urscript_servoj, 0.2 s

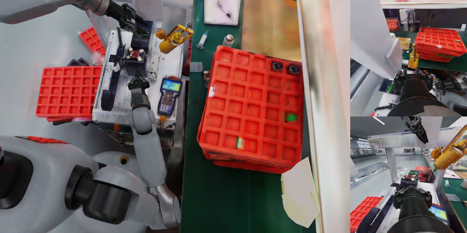R joints -76 67 10 118 19 -32 5, 508 -84 162, 86 35 -38, 38 -93 0, 0. L joints -33 -65 72 -74 -80 40 29, 605 -116 342, 21 -64 -74, -95 -31 0, 37. Camera 68 -357 1116, 27 5 -96, 24 -97 1
servoj([-1.3337, 1.1731, 0.1700, 2.0546, 0.3251, -0.5632, 0.0811]) # right
rq_move(255) # right
servoj([-0.5674, -1.1357, 1.2503, -1.2876, -1.3914, 0.7060, 0.5090]) # left
rq_move(162) # left

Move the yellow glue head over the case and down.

servoj([-1.3320, 1.1731, 0.1696, 2.0550, 0.3257, -0.5628, 0.0797]) # right
servoj([-0.5815, -1.1729, 1.2999, -1.2568, -1.4379, 0.6715, 0.4920]) # left
rq_move(165) # left
